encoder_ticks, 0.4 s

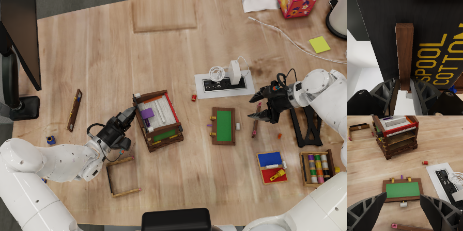R joints -140 41 101 -77 80 -17 58, 455 -294 190, 13 63 -76, 98 -21 0, 52. L joints 171 51 -106 -97 -10 4 69, 493 120 168, 73 -68 0, 0 0 -100, 14. Camera 16 -1 1169, 40 -2 -91, -7 -100 -1
457,2518,3200,1175,2953,1853,2708,52,3993,2628,838,942,1935,2091,2833,14

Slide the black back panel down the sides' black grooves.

457,2518,3200,1175,2953,1853,2708,52,4045,2668,845,989,1908,2087,2873,0
